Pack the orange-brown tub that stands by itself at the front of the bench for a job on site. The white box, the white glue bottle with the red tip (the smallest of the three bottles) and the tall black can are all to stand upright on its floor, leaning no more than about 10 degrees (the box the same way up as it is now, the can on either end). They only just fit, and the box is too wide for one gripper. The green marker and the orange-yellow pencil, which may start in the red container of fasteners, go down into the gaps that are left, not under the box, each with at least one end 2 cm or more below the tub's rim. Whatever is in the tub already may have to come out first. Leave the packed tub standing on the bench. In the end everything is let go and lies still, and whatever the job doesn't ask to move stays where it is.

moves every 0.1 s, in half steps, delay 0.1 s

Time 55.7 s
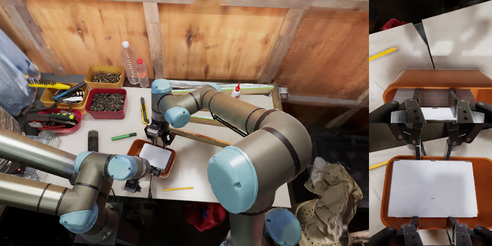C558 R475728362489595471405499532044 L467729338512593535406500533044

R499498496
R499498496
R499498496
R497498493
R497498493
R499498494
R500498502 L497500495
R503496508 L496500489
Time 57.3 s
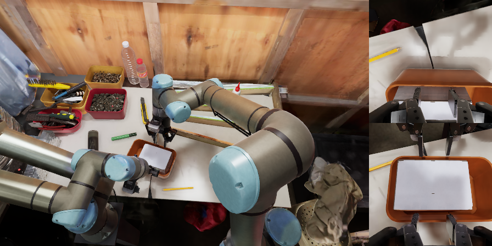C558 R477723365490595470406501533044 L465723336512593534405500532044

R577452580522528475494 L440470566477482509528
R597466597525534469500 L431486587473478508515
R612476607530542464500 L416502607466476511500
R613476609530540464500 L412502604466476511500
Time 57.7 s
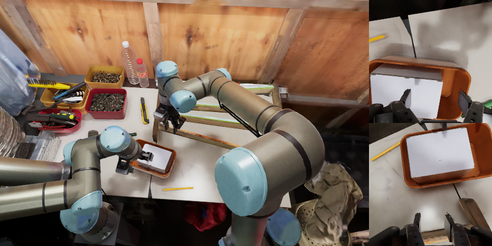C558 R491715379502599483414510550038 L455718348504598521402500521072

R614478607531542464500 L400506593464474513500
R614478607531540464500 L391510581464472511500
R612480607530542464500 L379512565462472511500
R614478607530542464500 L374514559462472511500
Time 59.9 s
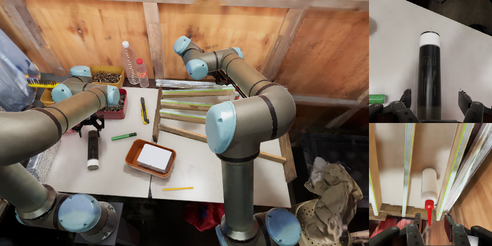C558 R556703440570571507489501599038 L393733375490589456404479480072

L500556488500502500500
L499540492
L499536492
L499522496
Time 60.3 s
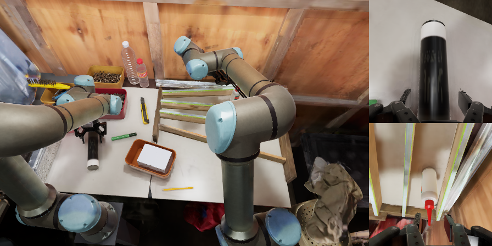C558 R556703440570571507489501599038 L393743374490589457404480480072

L499512496
L500504498500500500460
L500504498500500500460
L500502498500500500460
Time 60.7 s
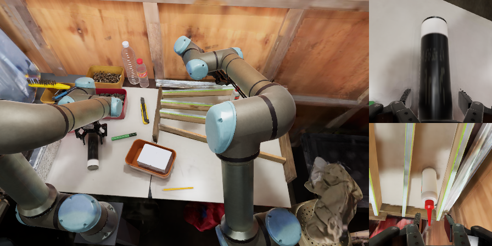C558 R556703440570571507489501599038 L393745373490589457404480480064

L500502498500500500460
L500502498500500502460
L498502498500500502460
L498502498500500500460
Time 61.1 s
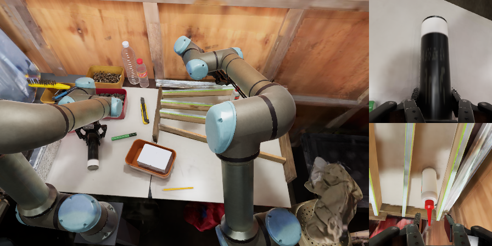C558 R556703440570571507489501599038 L393745373490589457404479480048

hold
hold
hold
hold
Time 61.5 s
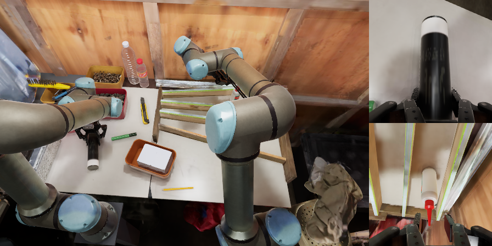C558 R556703440570571507489501599038 L393745373490590457404480480048

L503474496500502498490
L505446497503506496490
L517422492508518485490
L527422492514528474490
L543428484522544461490
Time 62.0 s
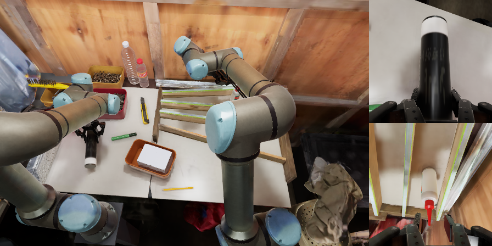C558 R556703440570571507489501599038 L394736372492591460402486486048

L551436481525552453490
L556442478530558448490
L558444478528558445490
L556446476528558445490
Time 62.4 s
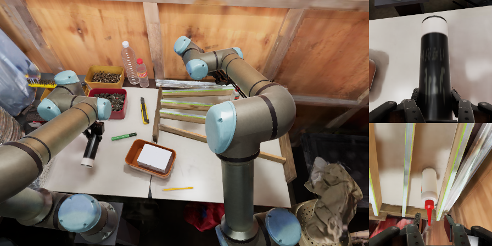C558 R556703440570571507489501599038 L404724369510596475403515519048

L558446476528558447490
L556446476528556447490
L558446478530556448490
L556446476528558445490
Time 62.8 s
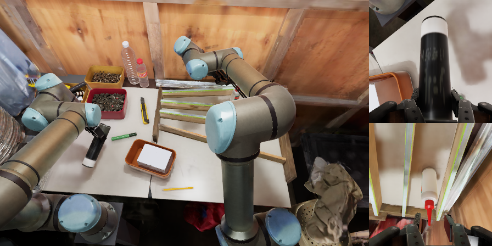C558 R556703440570571507489501599038 L414714365535592483427538556048

L556448474528558447490
L556448474528558447490
L558448476530556448490
L558448476530558446490
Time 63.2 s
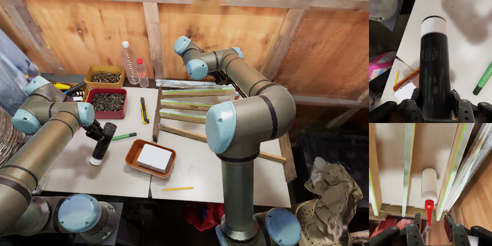C558 R556703440570571507489501599038 L425704360559579481468544584048

L558452476528558445490
L560456474528558445490
L561458472528556447490
L563464471528556447490
